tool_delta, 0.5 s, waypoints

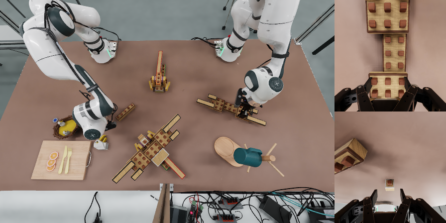R -446 875 348, -24 70 67, -94 0 -35, 60. L 493 898 327, 2 100 -1, 36 0 93, 78. Camera 939, -2 94 34, 100 2 0

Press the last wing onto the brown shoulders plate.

R500500500500500501499 L500503515500500500460
